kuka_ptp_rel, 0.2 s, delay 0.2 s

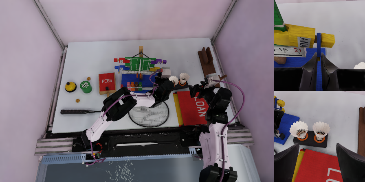R joints -16 29 20 -4 -31 -8, 261 -291 189, 95 27 -17, 27 -96 0, 70. L joints -62 132 83 37 -60 -10, 385 -114 112, 99 -4 -10, -4 -100 -3, 4. Camera -184 38 978, 47 -1 -88, -4 -100 -2

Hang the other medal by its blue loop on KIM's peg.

R: GRIP(70.3)
L: PTP_REL {A1 0.55, A2 -0.31, A3 7.27, A4 -13.88, A5 2.83, A6 -5.90}
L: GRIP(0.0)
